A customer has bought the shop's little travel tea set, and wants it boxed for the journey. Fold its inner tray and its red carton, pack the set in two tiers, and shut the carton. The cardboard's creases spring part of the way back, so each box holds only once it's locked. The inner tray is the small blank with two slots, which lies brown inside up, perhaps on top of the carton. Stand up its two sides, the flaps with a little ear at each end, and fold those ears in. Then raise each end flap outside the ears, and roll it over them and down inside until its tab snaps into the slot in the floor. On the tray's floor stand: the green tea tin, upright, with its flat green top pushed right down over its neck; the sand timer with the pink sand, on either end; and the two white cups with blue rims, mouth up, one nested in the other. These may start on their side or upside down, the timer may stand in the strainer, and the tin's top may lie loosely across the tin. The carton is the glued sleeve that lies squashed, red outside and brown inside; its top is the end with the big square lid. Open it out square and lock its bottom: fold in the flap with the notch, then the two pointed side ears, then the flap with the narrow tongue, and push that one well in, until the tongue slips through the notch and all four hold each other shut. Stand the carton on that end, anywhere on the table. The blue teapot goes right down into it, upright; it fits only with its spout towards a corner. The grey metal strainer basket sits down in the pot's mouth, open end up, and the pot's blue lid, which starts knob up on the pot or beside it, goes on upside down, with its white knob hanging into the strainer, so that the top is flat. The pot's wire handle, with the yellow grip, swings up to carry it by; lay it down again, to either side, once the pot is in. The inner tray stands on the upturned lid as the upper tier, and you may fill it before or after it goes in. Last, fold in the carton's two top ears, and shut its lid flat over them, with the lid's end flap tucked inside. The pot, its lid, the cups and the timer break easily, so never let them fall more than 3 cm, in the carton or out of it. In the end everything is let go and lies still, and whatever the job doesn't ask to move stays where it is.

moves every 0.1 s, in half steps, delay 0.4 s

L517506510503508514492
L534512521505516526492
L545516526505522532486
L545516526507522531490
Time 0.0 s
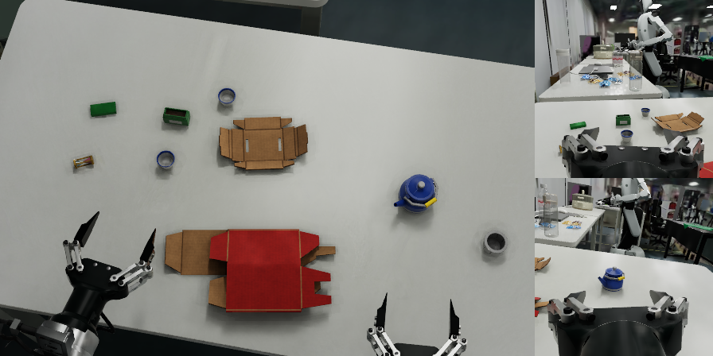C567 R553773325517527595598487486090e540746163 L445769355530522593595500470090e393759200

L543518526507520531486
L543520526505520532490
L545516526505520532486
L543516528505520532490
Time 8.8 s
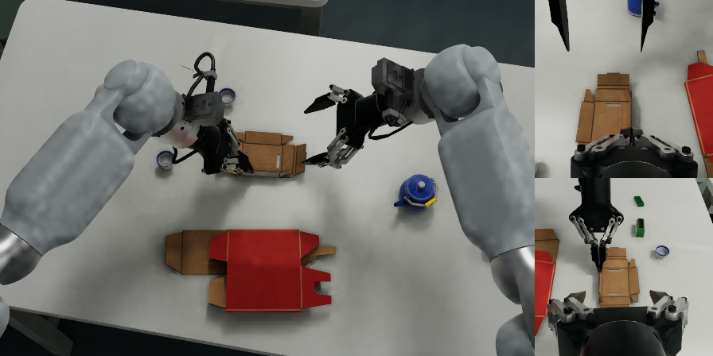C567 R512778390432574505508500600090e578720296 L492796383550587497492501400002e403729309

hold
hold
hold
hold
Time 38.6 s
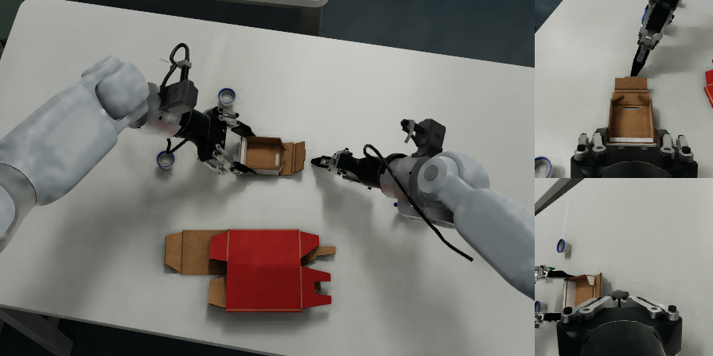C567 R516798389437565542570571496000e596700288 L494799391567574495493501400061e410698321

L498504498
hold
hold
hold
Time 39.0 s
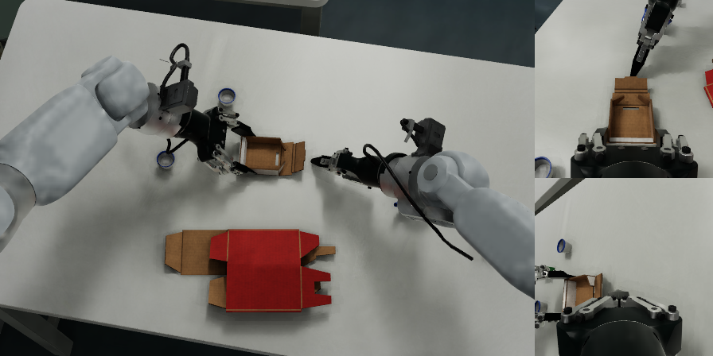C567 R516798389437565542570571496000e596699289 L494798391567574496492501400061e410698321

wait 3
R488490501
R474480503
R466474501500500500514
R468474499500500500509
R476480498500500500518
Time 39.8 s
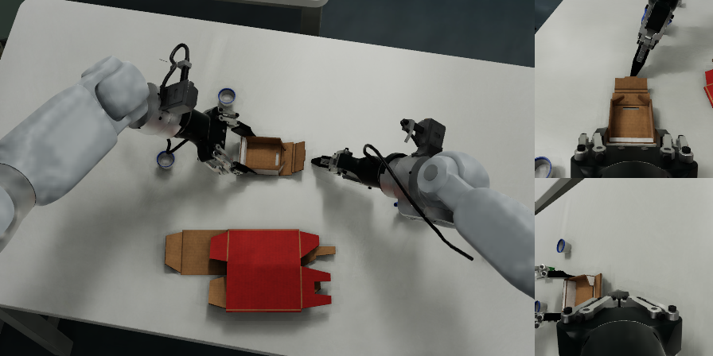C567 R516798389437565542570571495000e596699289 L494798391567574496492501400061e410698321

R478484498500498500512
R474492499500498500512
R468496501500500502506
R468498499
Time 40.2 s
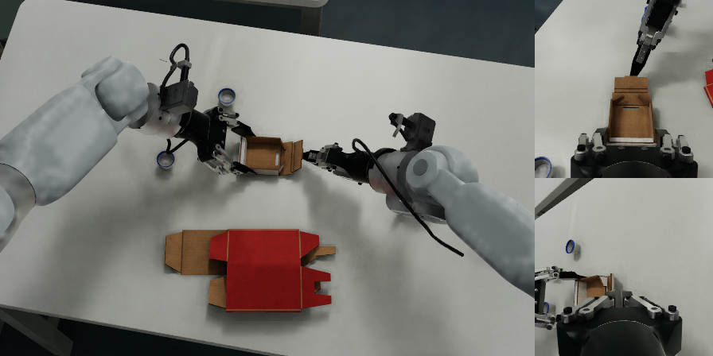C567 R511794389438566542571571495009e595698290 L494798391567574496492501400061e410698321

R472500499
R476500496
R478500496
R482502498499498488500
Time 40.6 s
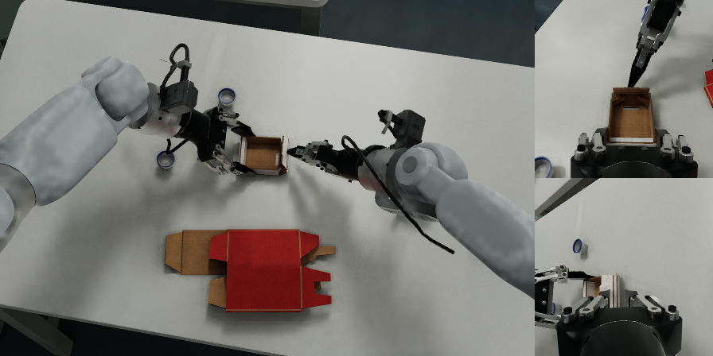C567 R507793390438565543571571495022e594697291 L494798391567574496492501400061e410698321

R486504497498498478500
R486498497497498470500
R491500495497498466500
R491500495497498464500e470486525
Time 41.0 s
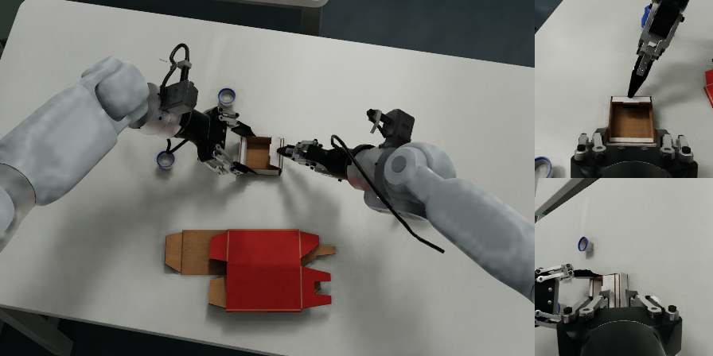C567 R504793390439566543572570495022e592697293 L494798391567574496492501400061e410698321

R491502495497498464500e464494526
R492504497498498464500
R492504497498498464500
R494504497496498462500
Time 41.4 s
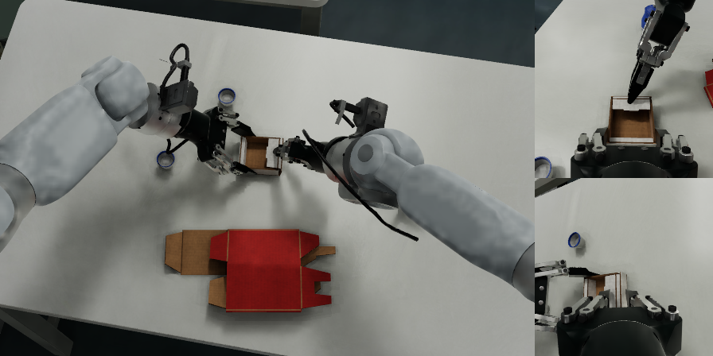C567 R503793390455579541585552493022e587692298 L494798391567574496492501400061e410698321

R496506498496500462500e443508530
R500506502499500468493e450520523
R500510500497500472493
R504510500498500478490
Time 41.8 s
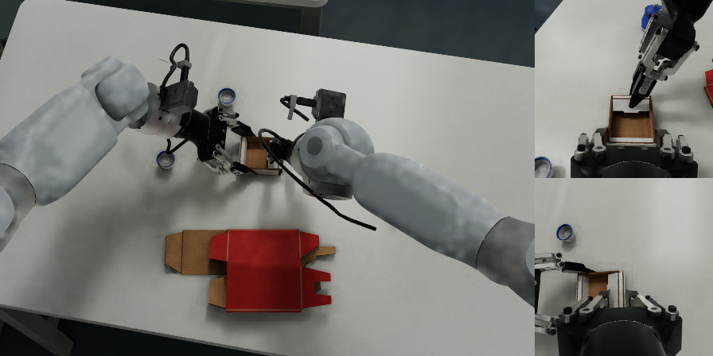C567 R502794390477589539596527493022e578690303 L494798391567574496492501400061e410698321

R504510500498500484493e477520508
R506510499499500494493e496526500
R502508500498500500495
R502506498498500500488
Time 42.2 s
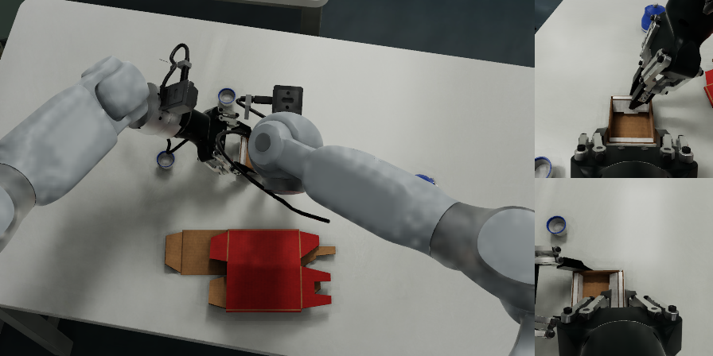C567 R502795390498593538600505493017e568691308 L494798391567574496492501400061e410698321

R502504498500500500490
R502504498500500500492
R500504498500500500492
R500502498500500500492
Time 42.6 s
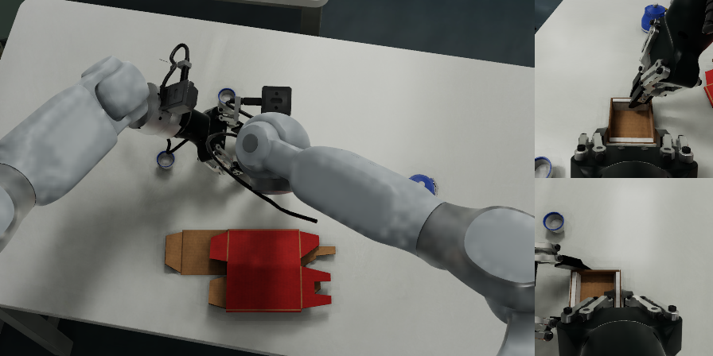C567 R503796390502593537600500493010e565694309 L494798391567574496492501400061e410698321

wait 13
R500502500500500500514 L498502498500500500514
hold
R500500500500500500505 L498502498498500500511
R501492506
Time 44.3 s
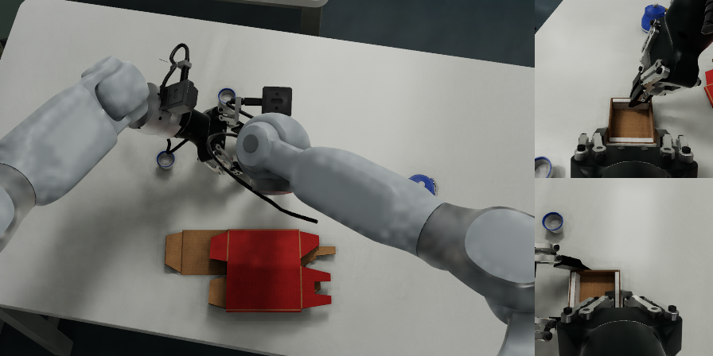C567 R503797390502593537600500493009e565694309 L494798391567574496492501400061e410698321

R501474506 L484474502
R500460504e512502495 L468448501
R498452504e514502495 L461434510502492500500
R496456502 L465438515504486500500
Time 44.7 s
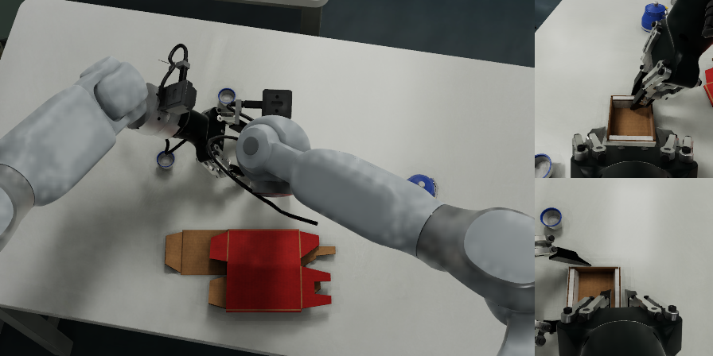C567 R503798389502593537600500493018e565695309 L493799391567574496493501400073e409697321

R526464495504492502504 L478462506502480498500
R556466497510486501500 L484478506502474496500e442488478
R564478494510486501500 L490486501500476496500e450496479
R555482489510484501506 L494482503500476496500
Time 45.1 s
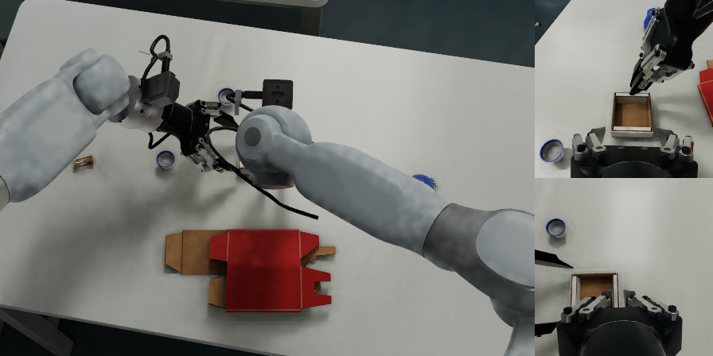C567 R503791390503593537600500493016e568694308 L486792392566575498497500400073e403692319

R559480486510482501505 L494482505502474496500
R561480488510486499500 L494480505502478496500
R559480488510486501506 L492482505502476496495
R559478488510482501505 L491480509502472496495
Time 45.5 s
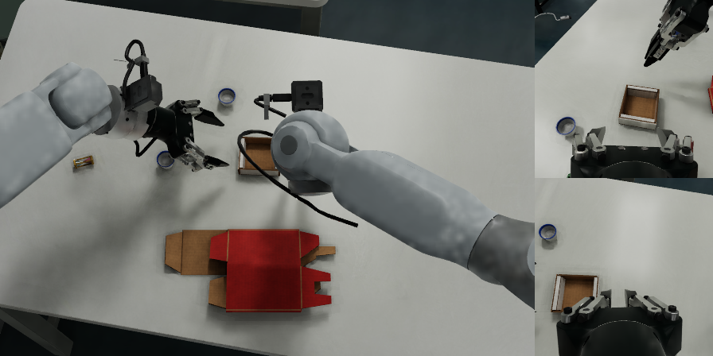C567 R513785389498590543600501502019e580690302 L481790393566575510515501401073e392689315

R563482490510486499500 L492482505502478496500
R559480490510486501506e547468449 L493482507502478496500
R561478488510482501505e547464443 L489480509502472496500
R568478493510486499500 L491482507502476496500e472514479
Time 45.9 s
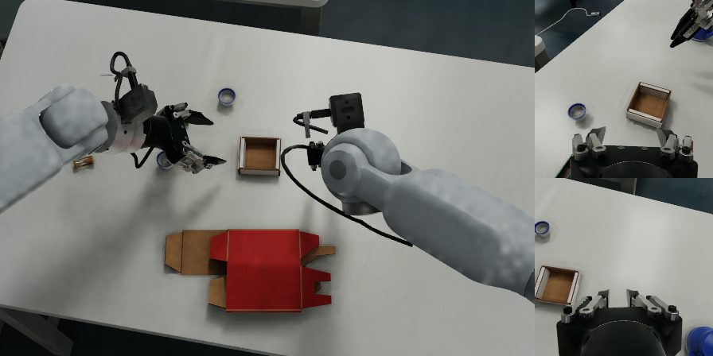C567 R524781387492587549599501514025e592687293 L478789394563574523533501406071e385688311

R536490495504494500500 L490482505502472496500e472518479
R506498495 L485484510502464496500
R496498500e493472507 L484484506502464496494
Re491466509 L484484506502464496494
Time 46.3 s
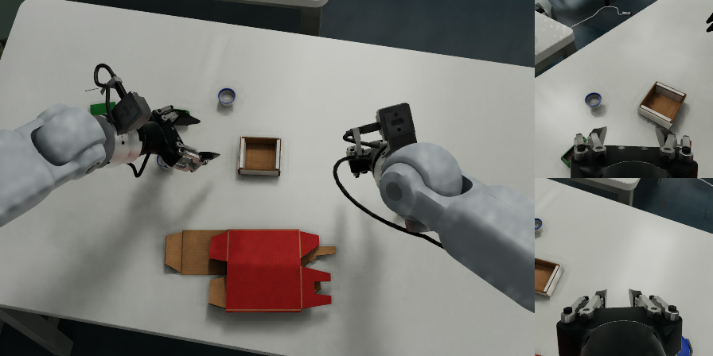C567 R537777386486583554597500525031e602683283 L474788396558574535550502413069e379688307

R502496502 L483484508502462496494
L483484508502462496500
L485484508502464496500
Re491470507 L483484508502464496500
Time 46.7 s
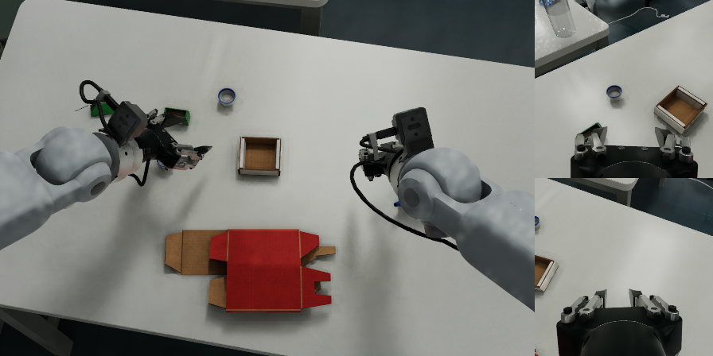C567 R540777385484583554596501527032e604680280 L468787398548573550570503429066e374692304

Re489466509 L485484510502466496495
L491486509502470496500
L495486509502476496500
L500490504502488496500
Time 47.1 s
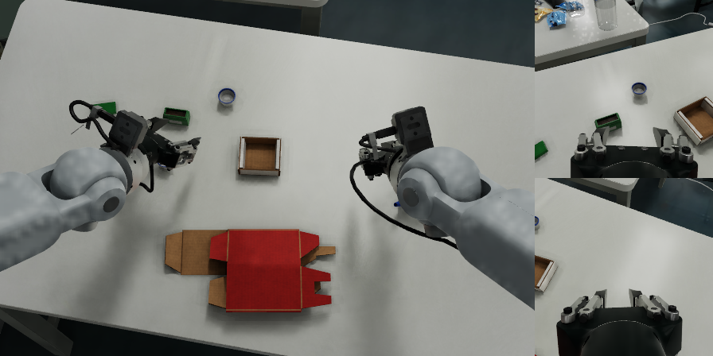C567 R540777385485583554596500527032e604678280 L462785399532572562587503451063e373694302

Re489474507 L499490506502488496500
Re487470507 L493490509502482498500
L493488509502480498500
L497488506502482496500e508518503
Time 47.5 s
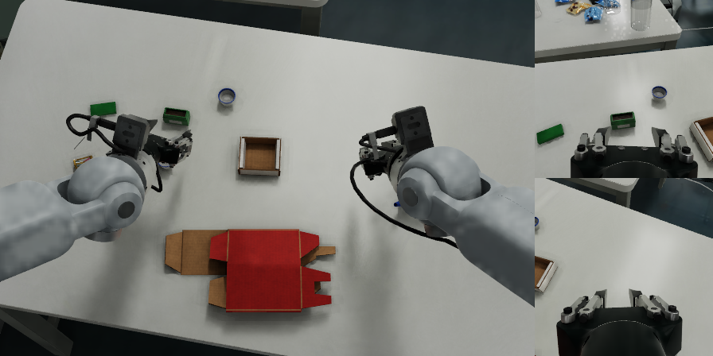C567 R540777385485583554596500527032e602675281 L459784400520571567595502469058e375697303

L499490506500490496500e502516500
L504492504
L505492506
L503492506
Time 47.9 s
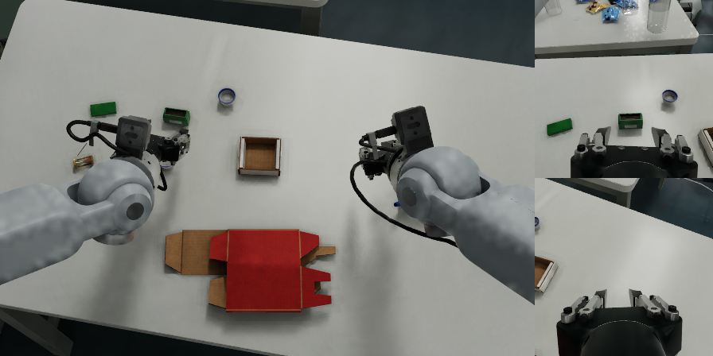C567 R540776385485582555596500527032e601672282 L456784401512571570598502481058e376698304

L503492506
L503492506
L503494506
L502496504
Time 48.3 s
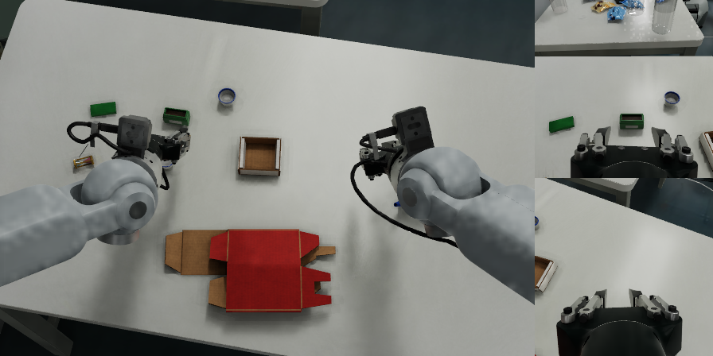C567 R540777385485583554596500527032e601672282 L456784400511571570599501483058e376700304

L502496502
hold
hold
hold
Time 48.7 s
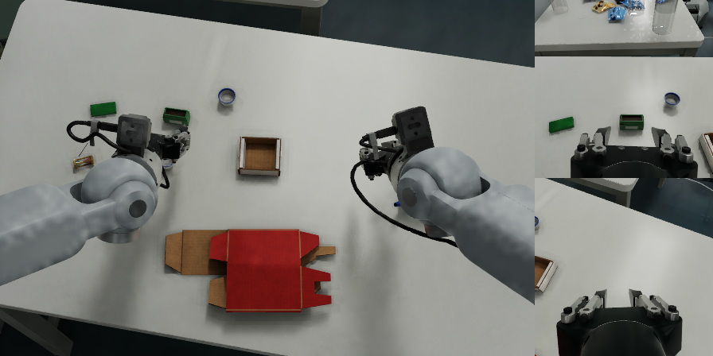C567 R540777385485583554596500527032e601672282 L456783401511571570599501483058e376700304

hold
L504516516
L507530529
L503534530500498502500
L498532522
L500528518
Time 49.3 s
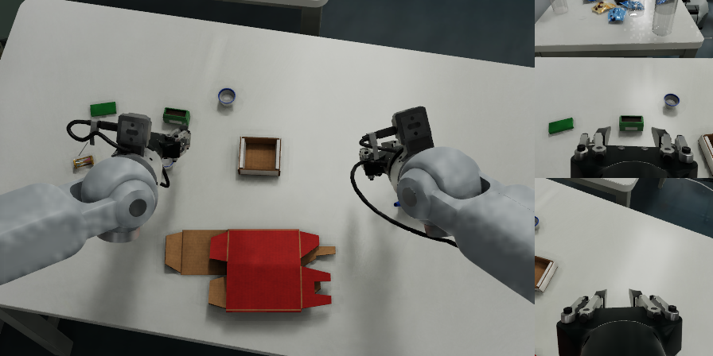C567 R540777385485583554596500527032e601672282 L457783402512571570599500483058e377700305

L498524516
L497518512
L497516510
L497518508
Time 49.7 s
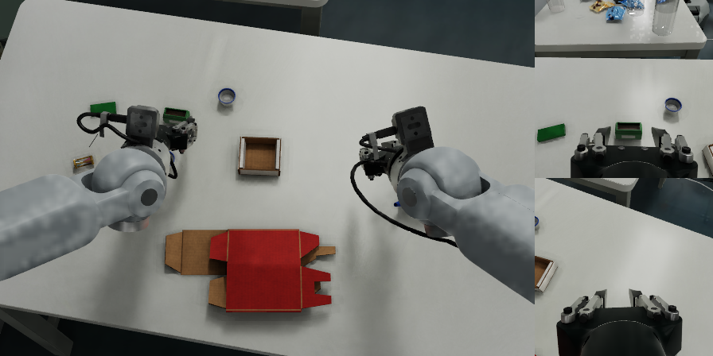C567 R540777385485583554596500527032e601672282 L459788407512570570599500484058e381702307

L497518508
L497518508
L499514508
L498510502500500500473
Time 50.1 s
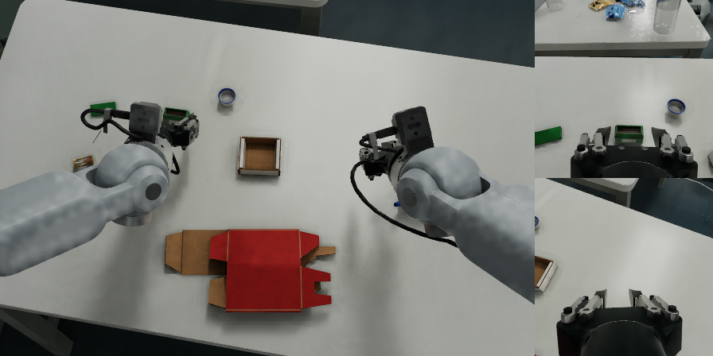C567 R540777385485583554596500527032e601672282 L459790410511570570599500484058e383704308

L498506500500500500473e500510496
L496506498500500502480
L496506496500498502492
L496506496500500500492
